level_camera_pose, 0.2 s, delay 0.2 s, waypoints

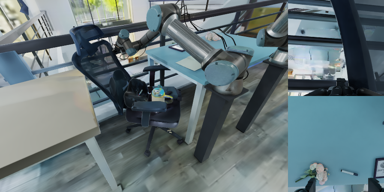R 863 35 1278, -23 89 40, -89 -2 -45, 87. L -297 407 1269, -44 65 63, -82 0 -58, 0. Camera 459, -4 60 80, 100 7 0
R716509569477589540411498455087 L426602567456565563418500442000

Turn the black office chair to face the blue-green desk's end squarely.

L421602564456565562418500442000
